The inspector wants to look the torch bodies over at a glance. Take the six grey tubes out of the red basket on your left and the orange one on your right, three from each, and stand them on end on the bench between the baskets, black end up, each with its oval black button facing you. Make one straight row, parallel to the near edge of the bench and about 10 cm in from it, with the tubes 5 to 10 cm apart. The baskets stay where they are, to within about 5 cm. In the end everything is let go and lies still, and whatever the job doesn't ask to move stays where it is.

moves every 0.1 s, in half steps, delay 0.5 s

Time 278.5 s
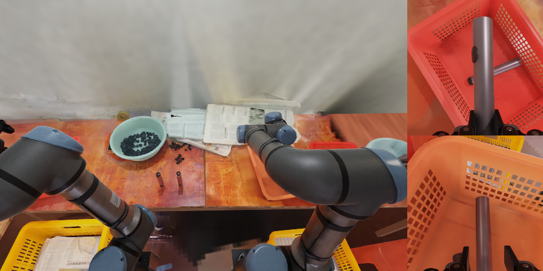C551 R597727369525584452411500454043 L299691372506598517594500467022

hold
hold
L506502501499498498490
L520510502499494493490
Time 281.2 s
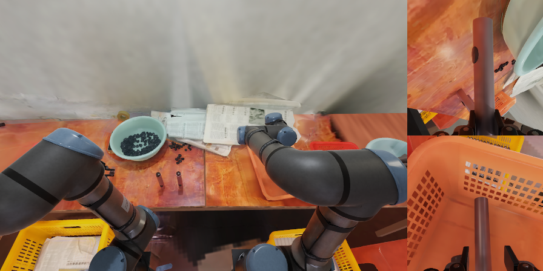C551 R597727368524585453411500454043 L404708366587544524503447585022

L563482492464484468490
L540488496478490479490
L523494497486494489490
L512496498493498495490
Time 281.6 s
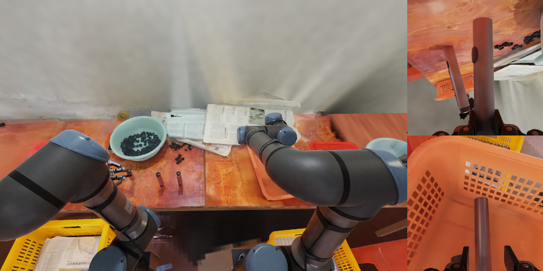C551 R597727368524585453411500454043 L421705364592527529477477595022

L506498498
hold
hold
hold
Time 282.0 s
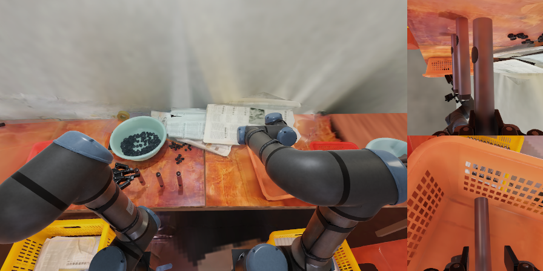C551 R597727368524585453411500454043 L430702362593518532467498595022

hold
R503508495501500502490
R505518491501500502490
R507526487501500502490
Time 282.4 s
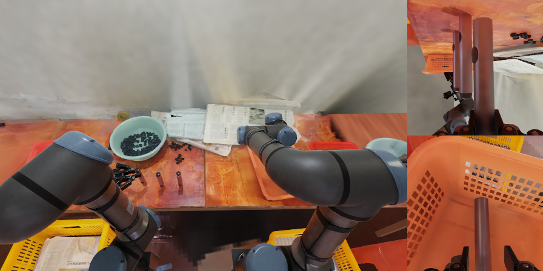C551 R597727368525585453411500454043 L431702362593517532467500594022

R510530484
R509530482
R509530482
R509528485 L498510501
R507526487 L498520501
R507522487 L498530501
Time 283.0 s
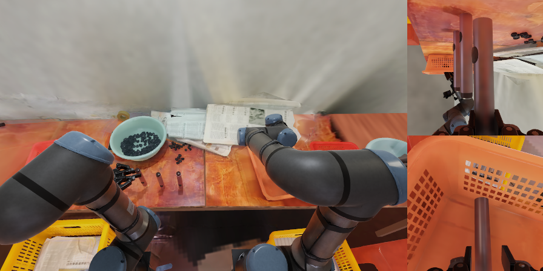C551 R597729367524585453411500454035 L431702362593517532467500594022

R507520489 L501536502
R507518489 L501540502
R505516491 L501542502
R504514492 L500540500
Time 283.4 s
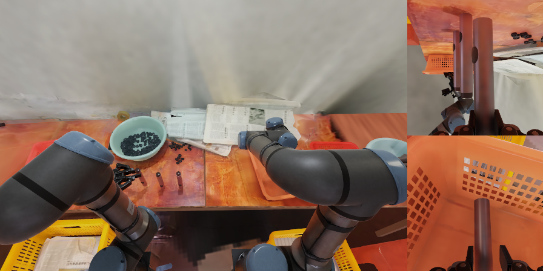C551 R598733365524585453411500454033 L431703362593517532467500594022

R505512493 L500538500
R506510495499500498467 L500532500
R507508499499500498467 L500528500
R507506499500500500467 L500522500
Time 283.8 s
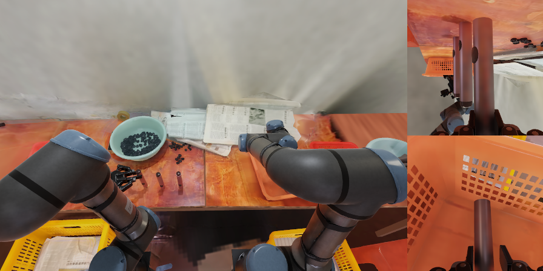C551 R599735364524585453411500454033 L431707362593518532467500595022

R506504501 L500518500
R504502502500502500478 L500512500
R503502500500502500478 L500508500
R503496500500502500478 L500506500
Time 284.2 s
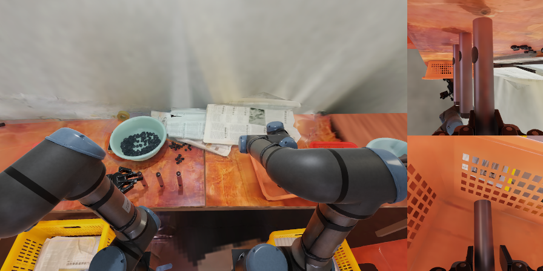C551 R599736363524585453411500454033 L431711362593517532467500595022

R503488500 L500506500
R500478500 L500506500500500500521
R500466500 L500506500500500500521
R500458503 L500504500500500500521
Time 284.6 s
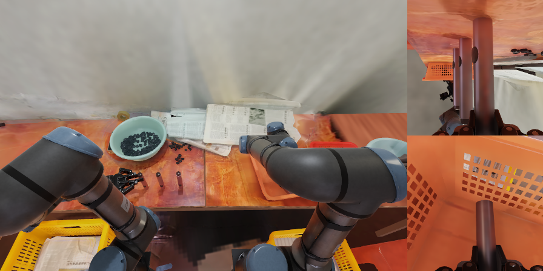C551 R600737363524585453411500454022 L431713362593517532467500594022

R500454503 L499504498500500500521
R500452503500498500490 L500492500500500500518
R500450503500496500490 L500482500
R500450503500478500490 L500472500
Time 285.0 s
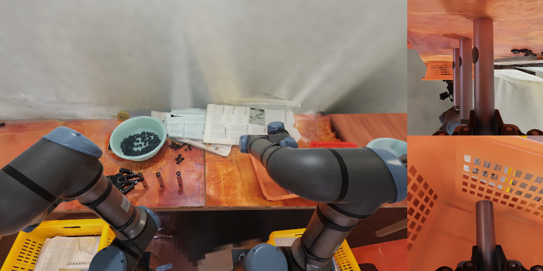C551 R600736363524585452411500454022 L431713362593517532467500594022

R501450504500462500490 L498462501
R503450503500448500490 L498458501
R501452502500440500490 L498454501
R503452503500434500490 L498452501
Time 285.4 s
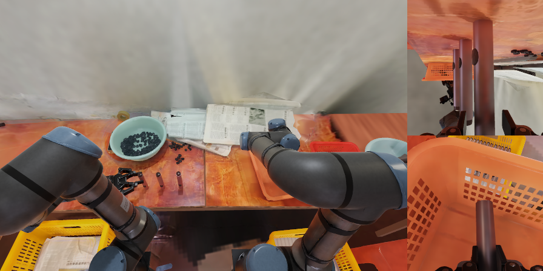C551 R600731363524585452411500454022 L431713362593517532467500594043

R503452503500432500490 L497452500
R503452503500432500490 L497452500
R503452503500430500490 L497452500
R503452503500430500490 L498452501
